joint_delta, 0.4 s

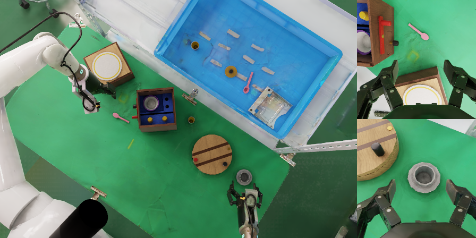R joints 60 -21 -62 60 -36 -36 5, 470 -374 49, 61 38 -70, 52 -85 -1, 85. L joints -140 48 124 -63 55 79 35, 396 274 187, 0 -21 -98, -71 69 -15, 78. Camera 329 -141 1539, 13 10 -99, 60 -80 0

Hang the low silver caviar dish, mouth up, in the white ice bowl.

R473503513506518523484501
